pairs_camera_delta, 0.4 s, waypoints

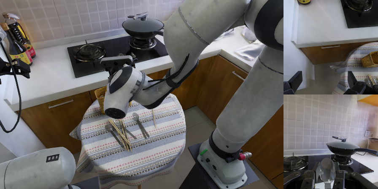R -99 -178 779, -2 -69 72, 100 -8 -5, 33. L -452 -55 571, -13 24 96, 95 -25 19, 87. Camera 791, 0 -68 -73

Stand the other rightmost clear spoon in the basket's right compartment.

R: position x=-11 y=+3 z=+23 rotation rx=-0.8 ry=+0.6 rz=+0.1 grip=-33
